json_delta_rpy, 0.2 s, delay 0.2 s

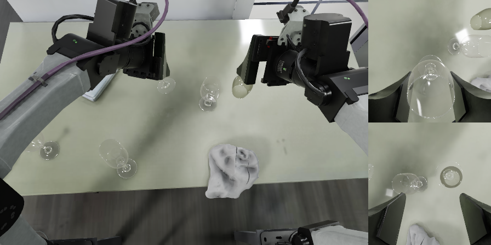R 400 -202 194, 73 30 -61, 17 -95 -26, 81. L 426 36 165, 51 -49 -71, -40 -86 31, 52. Camera 58 -5 718, 37 -3 -93, -4 -100 2

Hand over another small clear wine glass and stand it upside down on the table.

{"right": {"position": {"x": -6.2, "y": 19.8, "z": 15.0}, "rotation": {"roll": 15.3, "pitch": 2.0, "yaw": -1.6}, "grip": 0.94}, "left": {"position": {"x": -6.4, "y": -4.5, "z": 9.7}, "rotation": {"roll": -13.5, "pitch": 5.1, "yaw": 3.8}, "grip": 0.14}}
